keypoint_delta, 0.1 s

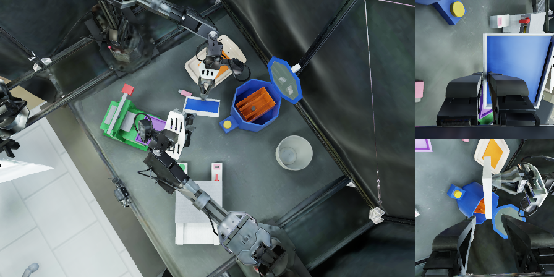R -34 1012 213, 39 72 58, 14 -66 74, 40. L 1 1105 319, -7 70 -71, -8 -71 -70, 5. Camera 1283, 1 99 16, 100 -1 0

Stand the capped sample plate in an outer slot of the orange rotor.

R508506507501503497501497504 L500500500500503503500497497
